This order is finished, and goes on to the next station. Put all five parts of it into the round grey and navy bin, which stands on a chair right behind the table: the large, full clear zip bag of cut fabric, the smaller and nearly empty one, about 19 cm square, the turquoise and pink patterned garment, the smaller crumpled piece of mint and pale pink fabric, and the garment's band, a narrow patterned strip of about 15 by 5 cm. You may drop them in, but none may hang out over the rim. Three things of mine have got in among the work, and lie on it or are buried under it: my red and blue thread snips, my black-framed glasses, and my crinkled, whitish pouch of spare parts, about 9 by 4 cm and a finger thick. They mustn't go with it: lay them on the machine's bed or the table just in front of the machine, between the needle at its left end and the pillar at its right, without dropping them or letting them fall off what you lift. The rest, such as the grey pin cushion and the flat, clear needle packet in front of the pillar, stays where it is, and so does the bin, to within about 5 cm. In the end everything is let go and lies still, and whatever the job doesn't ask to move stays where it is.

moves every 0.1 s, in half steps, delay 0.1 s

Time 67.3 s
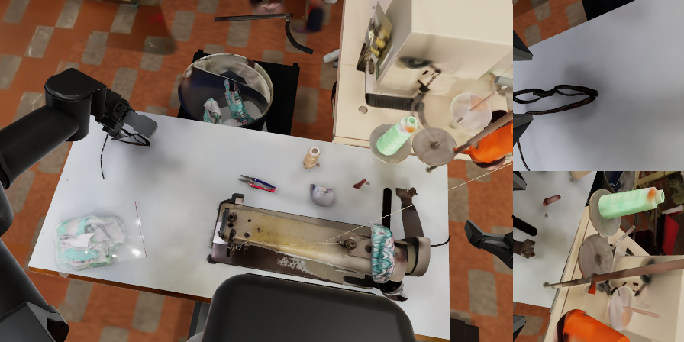C573 R626670279481559578597502522106e589656171 L402712347486598513456506411054e399610269

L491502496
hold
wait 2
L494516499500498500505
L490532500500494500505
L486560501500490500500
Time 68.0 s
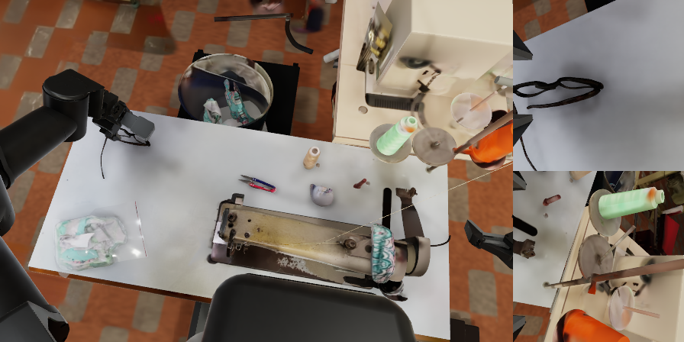C573 R626670279481559578597502522106e589656171 L400715347485598513458505410057e401613270

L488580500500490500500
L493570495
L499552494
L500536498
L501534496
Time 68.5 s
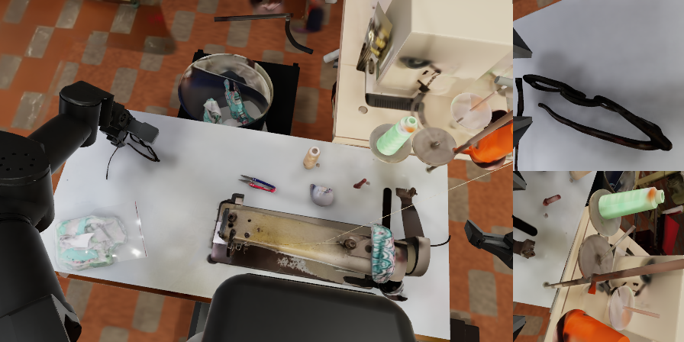C573 R626670279481559578597502522106e589656171 L397727349484598514463507408059e410621273

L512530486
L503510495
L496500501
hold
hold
